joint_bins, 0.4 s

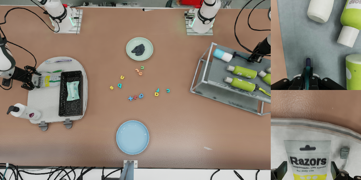R joints -11 21 -8 -128 38 132 36, 484 -602 43, -3 44 -90, -100 -8 -1, 88. L joints 0 -14 23 -143 5 128 -49, 406 688 213, -1 0 -100, 92 -40 -1, 9. Camera 882 21 1035, -33 0 -95, 0 100 1

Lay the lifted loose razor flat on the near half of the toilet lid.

142 105 128 117 124 125 149 255 127 113 119 146 126 93 117 0
